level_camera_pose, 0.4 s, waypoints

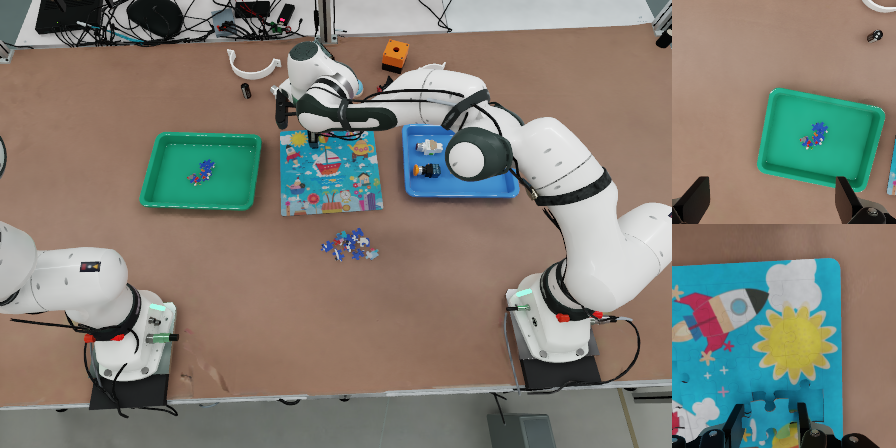R -81 1052 763, 1 100 1, -3 -1 100, 41. L -513 570 743, -4 100 0, 99 4 14, 90. Camera 1076, -1 91 41, 100 1 0
R480763441501600501497499600041 L372643436496600500599504514090

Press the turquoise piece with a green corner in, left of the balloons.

R480762441500600499494501600031
